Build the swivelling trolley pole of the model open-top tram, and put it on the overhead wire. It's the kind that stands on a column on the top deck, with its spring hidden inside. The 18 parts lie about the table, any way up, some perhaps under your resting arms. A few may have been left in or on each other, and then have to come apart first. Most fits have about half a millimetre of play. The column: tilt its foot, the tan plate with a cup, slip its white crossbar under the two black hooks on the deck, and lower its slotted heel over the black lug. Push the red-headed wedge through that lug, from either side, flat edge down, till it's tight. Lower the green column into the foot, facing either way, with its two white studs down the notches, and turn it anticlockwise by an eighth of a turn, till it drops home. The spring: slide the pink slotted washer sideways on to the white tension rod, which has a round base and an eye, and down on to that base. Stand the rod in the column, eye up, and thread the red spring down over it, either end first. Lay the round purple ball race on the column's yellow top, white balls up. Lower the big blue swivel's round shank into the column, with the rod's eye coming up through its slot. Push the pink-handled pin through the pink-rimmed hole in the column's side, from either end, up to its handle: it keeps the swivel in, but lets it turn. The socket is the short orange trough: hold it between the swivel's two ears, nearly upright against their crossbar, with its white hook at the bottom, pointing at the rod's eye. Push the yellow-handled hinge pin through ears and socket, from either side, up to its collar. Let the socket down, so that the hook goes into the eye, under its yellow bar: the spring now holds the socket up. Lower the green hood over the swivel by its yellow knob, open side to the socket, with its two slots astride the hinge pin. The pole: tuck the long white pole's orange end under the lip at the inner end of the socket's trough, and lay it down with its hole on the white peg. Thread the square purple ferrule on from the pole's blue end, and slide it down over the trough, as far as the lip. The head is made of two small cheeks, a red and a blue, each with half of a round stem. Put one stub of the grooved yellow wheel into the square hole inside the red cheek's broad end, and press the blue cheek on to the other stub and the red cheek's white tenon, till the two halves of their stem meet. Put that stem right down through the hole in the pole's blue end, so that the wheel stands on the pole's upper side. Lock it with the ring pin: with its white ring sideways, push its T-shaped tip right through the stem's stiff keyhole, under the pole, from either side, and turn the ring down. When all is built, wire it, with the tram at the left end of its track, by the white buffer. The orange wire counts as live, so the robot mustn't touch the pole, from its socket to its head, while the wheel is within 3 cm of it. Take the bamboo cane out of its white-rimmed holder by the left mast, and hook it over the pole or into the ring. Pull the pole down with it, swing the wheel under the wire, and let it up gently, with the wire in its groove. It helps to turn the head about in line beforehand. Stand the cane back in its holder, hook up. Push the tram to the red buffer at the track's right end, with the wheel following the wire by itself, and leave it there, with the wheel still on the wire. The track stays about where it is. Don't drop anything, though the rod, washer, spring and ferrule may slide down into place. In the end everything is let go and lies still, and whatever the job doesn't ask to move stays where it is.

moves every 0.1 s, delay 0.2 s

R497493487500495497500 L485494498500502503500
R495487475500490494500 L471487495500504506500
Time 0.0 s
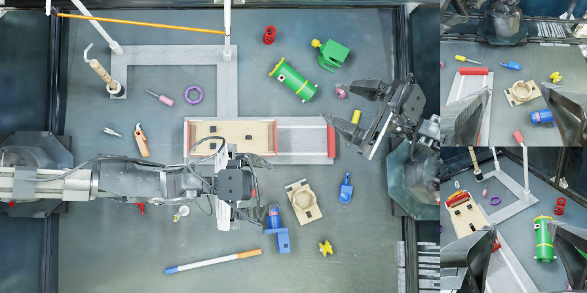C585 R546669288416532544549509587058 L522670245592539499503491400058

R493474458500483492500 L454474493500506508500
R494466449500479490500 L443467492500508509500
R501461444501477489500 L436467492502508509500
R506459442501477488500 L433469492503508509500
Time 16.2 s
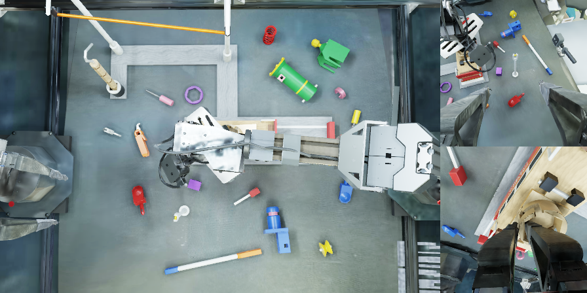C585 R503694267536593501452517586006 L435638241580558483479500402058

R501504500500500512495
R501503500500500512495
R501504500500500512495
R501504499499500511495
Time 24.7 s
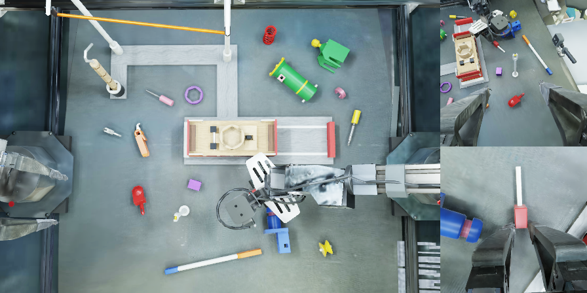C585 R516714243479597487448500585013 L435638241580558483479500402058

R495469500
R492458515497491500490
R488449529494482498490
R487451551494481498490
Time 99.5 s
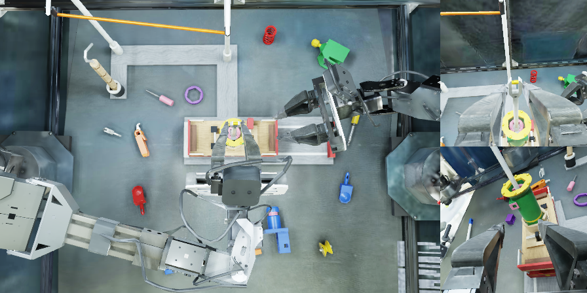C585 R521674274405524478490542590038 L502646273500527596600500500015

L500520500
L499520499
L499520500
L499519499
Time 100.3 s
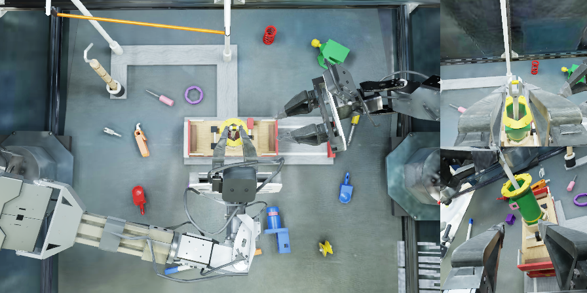C585 R521674274405524478490542590038 L502659273500527596600500500015

L499507500
L499508499
L499509499
L499508499
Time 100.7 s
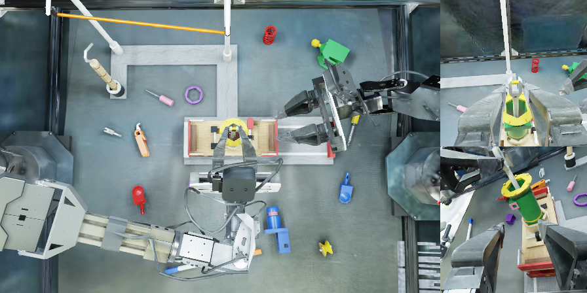C585 R521674274405524478490542590038 L502661273500527596600500500015

L500505499
L499502499
hold
hold
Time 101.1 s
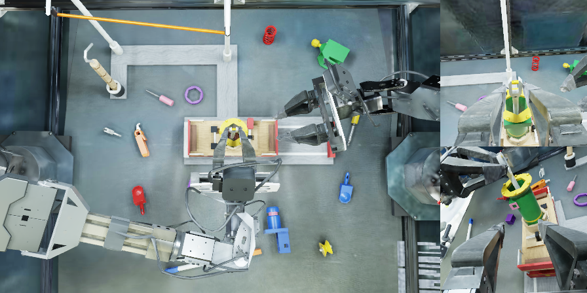C585 R521674274405524478490542590038 L502663273500527596600500500015

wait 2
L499502499
L500503499
L500505499
L500507499
L500507499
L500507499
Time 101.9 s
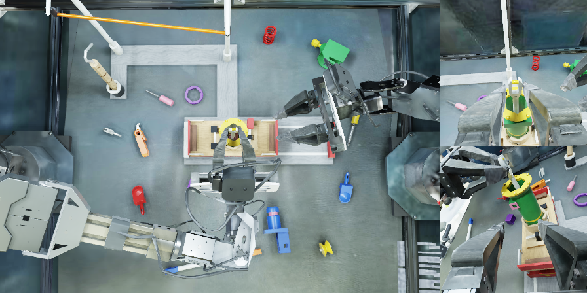C585 R521674274405524478490542590038 L501664273500526596600500500015

L500507499
L500507499
L500506499
L500500500
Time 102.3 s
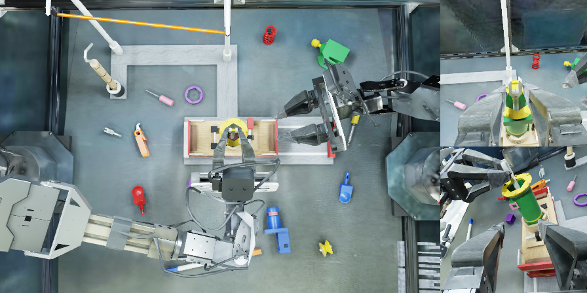C585 R521674274405524478490542590038 L501666273500526597600500500015

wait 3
L500500500500500500514
L500500500500500500512
L500500500500500500510
hold
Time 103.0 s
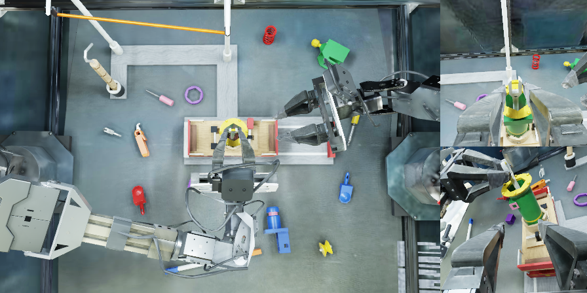C585 R521674274405524478490542590038 L501666273500526597600500500021

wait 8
R500505513501501496500 L500499494
R501511527503501491500 L500497488
R502516546506502485500 L500495479
R503519559509502481500 L501493472
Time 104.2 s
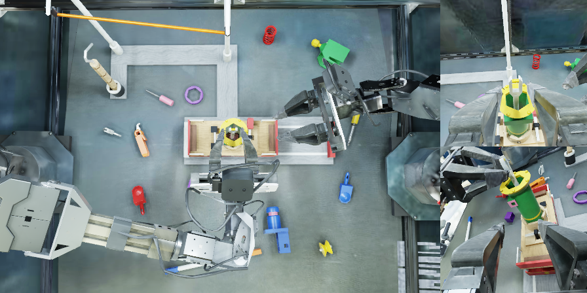C585 R521675275406526478490542590038 L501666273500526597600500500026

R505520565511502479505 L499495470504504488500
R507520567513502479505 L498496471508507477500
R510519568514502479500 L494500471510512470500
R511519569515503479500 L490500471510515467500
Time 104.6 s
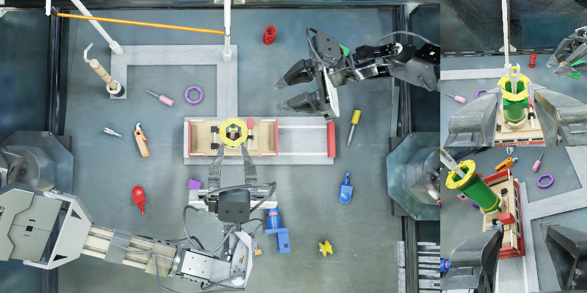C585 R523683294415550483502535593041 L501665265503522597600493499026

R512518569516503479500 L490500473507516469500
R512517569517503478500 L490501477504516473500
R510517565516502477500 L493498487501511485500
R506517561516500476500 L496497495501505494500
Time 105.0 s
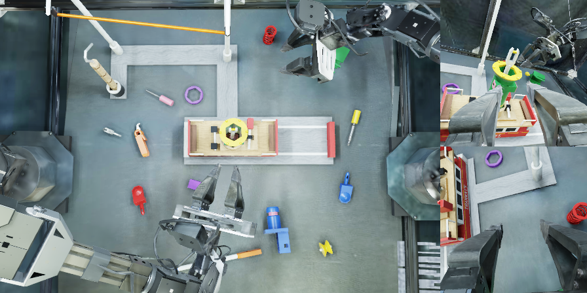C585 R527690314429570492511522597043 L499667256522507597590460482026

R498517541512499484500 L498496500
R489516522507498492500 L498496500
R487507508504499498500 L498497501
R490498505503500500500 L498497501
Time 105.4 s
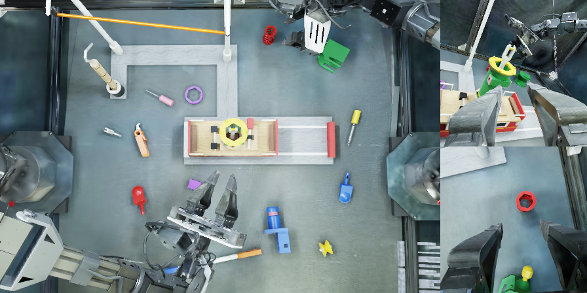C585 R531700333451587505515503599043 L498667252532502595582450473026

R493492506503500501500 L498497501
R494491505503500502500 L499497501
R494492504503500502500
R495492504502500502500
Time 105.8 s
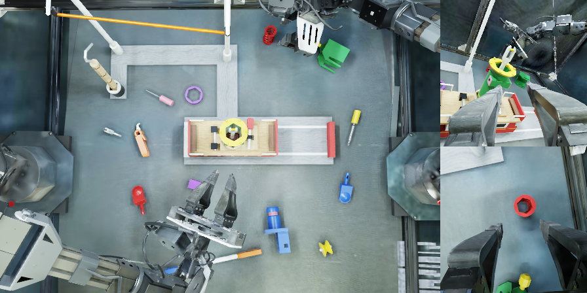C585 R529703334454588505515502599043 L498667253532502595582449473026

R495492502
R496493501
R498495501
R498495501
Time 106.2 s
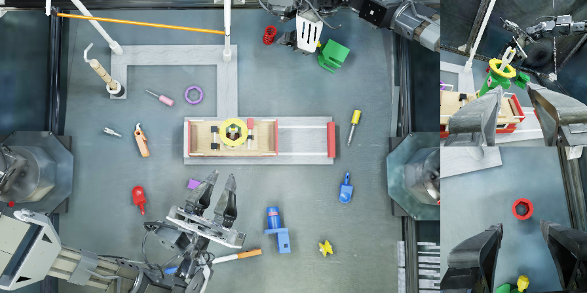C585 R528702335453588506515501599043 L497666253532501595582449473026

R500496501
R500497501
R500498501
hold
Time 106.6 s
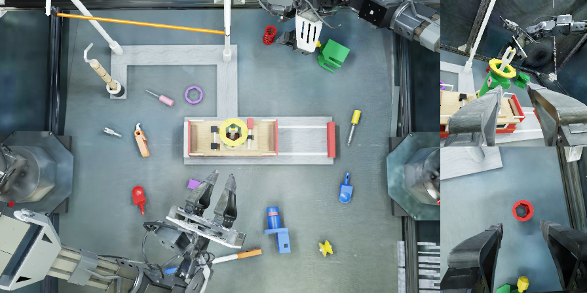C585 R528702335452588506515501599043 L497666253532501595582449473026

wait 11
R497505502
R493508504
R491512504
R493513501
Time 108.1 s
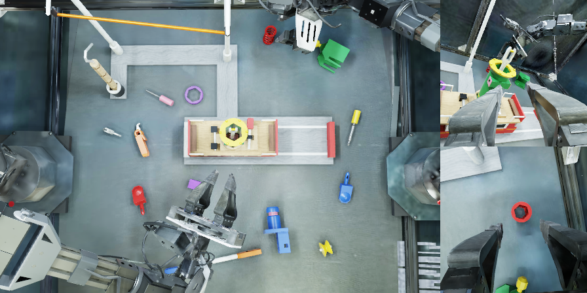C585 R527701336452587507515500599043 L497666253532502595582449473026

R495514499
R496514499
R496514498
R496515498
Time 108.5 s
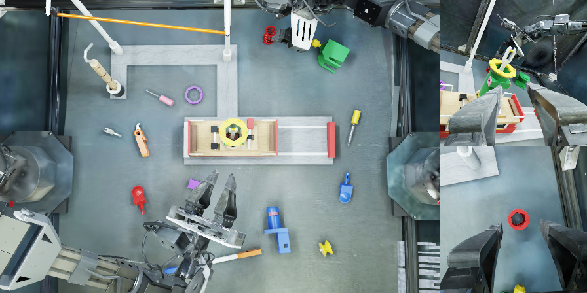C585 R525702337451587508515500599043 L497666253532502595582449473026

R495514499
R496515498
R497512498
R498510498
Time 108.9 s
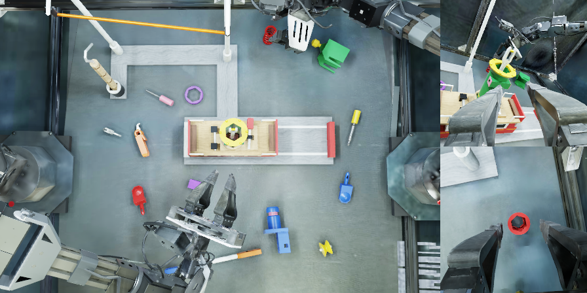C585 R524705337451587508515500599043 L497666253532502595582449473026

R499509498
R499509498
R499509498
R499508497
R500506498
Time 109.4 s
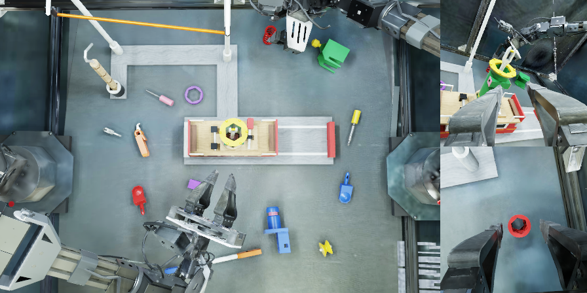C585 R523705337451587507515500599043 L497666253532502595582449473026

R500503499
R501502500
hold
hold
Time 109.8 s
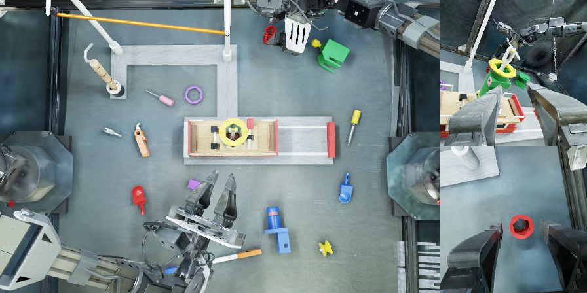C585 R523707336452587507514500599043 L497666253532502595582449473026

hold
R500501500500500500460
R500501500500500500460
R500500500501500500471
R500500500500500500475
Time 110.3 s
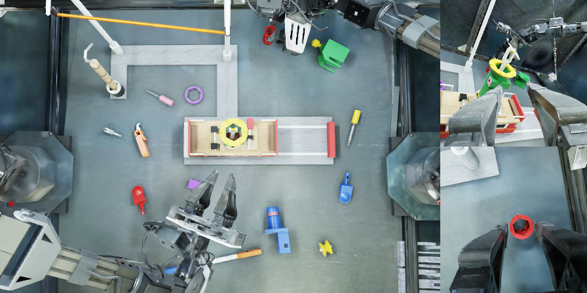C585 R523707337452587507515501599028 L497666253532502595582449473026

R500500499500500500475
R501500499500500500475
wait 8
R500493500
R500486500
R500476500
R498468502
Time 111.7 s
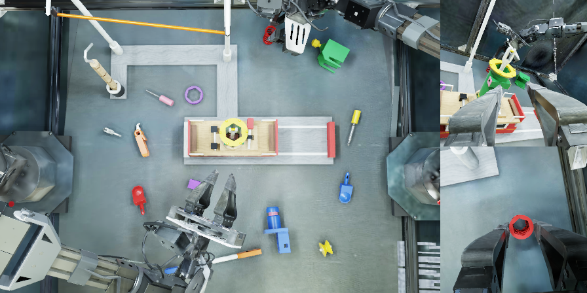C585 R523707337452587507515500599026 L497666253532502595582449473026

R495451496507498501490
R492437490513495502490
R486434472512488502490
R484440458508483501490
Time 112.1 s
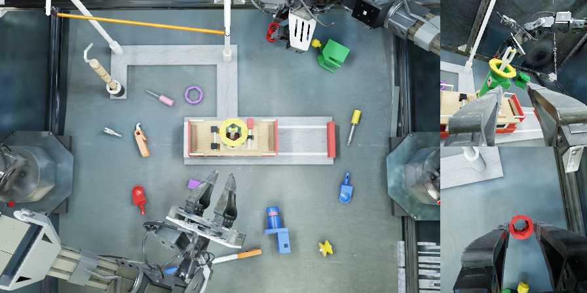C585 R524697335453588508514498599026 L497666253532502595582449473026

R484449448503480500490
R483452447502479500490
R480452446501479501490
R478453446500479502490
